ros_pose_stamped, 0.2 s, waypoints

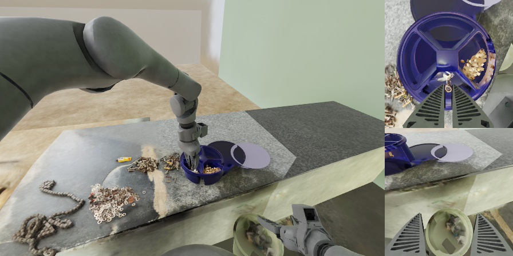R 352 -297 11, 71 1 -71, 1 -100 0, 119. L 556 25 84, 4 -8 -100, -74 -67 2, 15. Base. Camera 39 24 637, 84 0 -55, 0 -100 0
right_pose: {position: {x: 0.3520, y: -0.2975, z: 0.0111}, orientation: {x: -0.924, y: -0.002, z: -0.382, w: 0.002}}
right_gripper: {position: 0.1189}
left_pose: {position: {x: 0.5558, y: 0.0247, z: 0.0843}, orientation: {x: 0.914, y: -0.404, z: 0.036, w: 0.029}}
left_gripper: {position: 0.0151}
base: {forward: 0.0000, left: 0.0000, turn_left: 0.000}

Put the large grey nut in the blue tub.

right_pose: {position: {x: 0.3520, y: -0.2977, z: 0.0105}, orientation: {x: -0.924, y: -0.003, z: -0.381, w: -0.001}}
left_pose: {position: {x: 0.5564, y: 0.0243, z: 0.0617}, orientation: {x: 0.911, y: -0.409, z: 0.035, w: 0.024}}
left_gripper: {position: 0.0117}
base: {forward: -0.0002, left: 0.0001, turn_left: 0.000}
